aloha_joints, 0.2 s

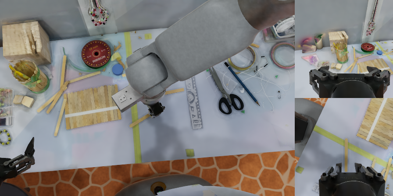R joints 39 90 -109 103 71 -37 -18, 337 -2 52, 0 0 -100, 93 36 0, 35. L joints 129 -71 -75 -137 -29 31 30, 304 340 182, 79 -21 -57, -26 -97 0, 102. Camera 95 52 1004, 28 -6 -96, -20 -98 0
[2.251, -1.247, -1.307, -2.393, -0.508, 0.548, 0.526, 1.00, 0.688, 1.567, -1.907, 1.797, 1.242, -0.645, -0.308, 0.34]

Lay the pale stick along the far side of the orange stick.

[2.251, -1.247, -1.307, -2.393, -0.508, 0.548, 0.526, 1.00, 0.639, 1.592, -1.917, 1.756, 1.236, -0.642, -0.292, 0.29]
